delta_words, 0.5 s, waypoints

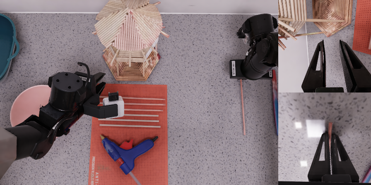R 296 844 310, 0 100 9, 100 0 -1, 3. L -82 761 267, 41 60 69, 0 75 -66, 24. Camera 857, 2 95 30, 100 -2 0

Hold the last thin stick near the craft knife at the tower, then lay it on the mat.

R left 15 up 40 near 10 cw 14 tipleft 5 close 3 L down 1 tipaway 0 close 1
